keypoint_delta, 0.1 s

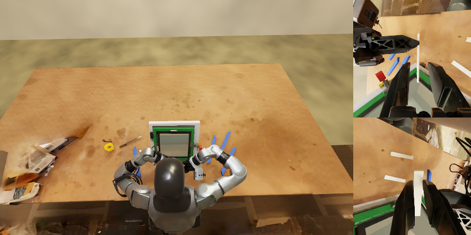R 35 878 220, -61 73 -31, -71 -68 -18, 12. L -10 860 242, 77 61 -20, -64 73 -24, 25. Camera 1034, 0 84 55, 100 0 0

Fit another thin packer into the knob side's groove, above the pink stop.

R500498502490490500507506504 L506505502503497503497503500
